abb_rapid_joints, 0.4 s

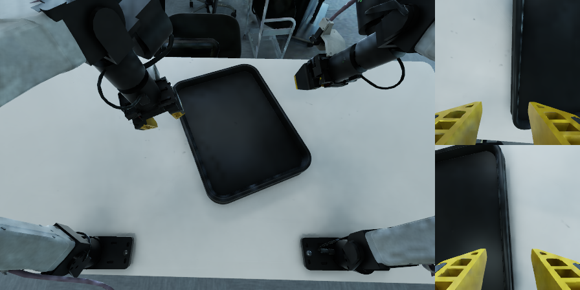R joints 4 100 85 -53 -17 -8, 401 -230 163, 33 32 -89, 30 -93 -22, 45. L joints -31 100 92 -76 6 -51, 285 122 175, 4 -14 -99, 35 -93 14, 45. Camera 60 0 548, 39 0 -92, 0 -100 0
T_ROB_R: MoveAbsJ [4.4,100.5,85.3,-53.3,-16.9,-7.7], vmax, fine, tool0;
T_ROB_R: g_MoveTo 44.8;
T_ROB_L: MoveAbsJ [-30.7,99.9,92.1,-76.4,5.9,-51.2], vmax, fine, tool0;
T_ROB_L: g_MoveTo 44.8;

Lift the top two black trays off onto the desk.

T_ROB_R: MoveAbsJ [5.3,102.5,87.3,-52.2,-18.8,-8.7], vmax, fine, tool0;
T_ROB_R: g_MoveTo 44.0;
T_ROB_L: MoveAbsJ [-31.8,102.2,94.5,-75.6,7.4,-53.4], vmax, fine, tool0;
T_ROB_L: g_MoveTo 44.3;
